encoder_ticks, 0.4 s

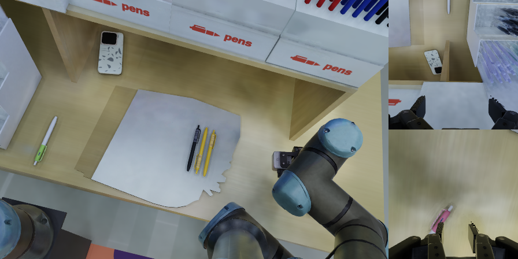R joints 60 -113 153 -134 -96 52, 269 -346 54, 0 -12 -99, 100 10 -1, 37. L joints 73 -126 112 -104 -82 -14, 382 348 423, 48 -1 -88, 4 100 0, 87. Camera 0 0 866, 40 -7 -91, 17 -97 15
2727,766,3785,522,951,2645,37,2878,619,3321,860,1115,1883,87

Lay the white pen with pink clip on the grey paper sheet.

2539,697,3826,557,927,2824,37,2878,619,3321,860,1115,1883,88
